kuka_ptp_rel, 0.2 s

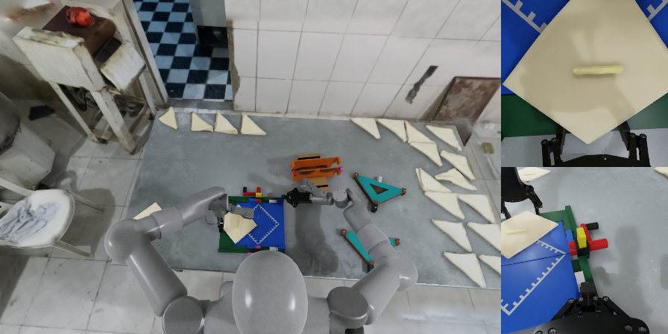R joints 51 50 -71 -69 53 -7 55, 494 -120 66, 20 90 -38, 98 -22 0, 0. L joints -94 39 116 -97 -31 48 -52, 394 172 15, -1 0 -100, -100 3 1, 70. Camera 14 45 1227, 49 -1 -87, -1 -100 0

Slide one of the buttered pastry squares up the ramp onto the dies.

L: PTP_REL {A1 0.33, A2 -1.39, A3 -0.72, A4 0.20, A5 -0.68, A6 1.25, A7 0.33}
L: GRIP(70.5)
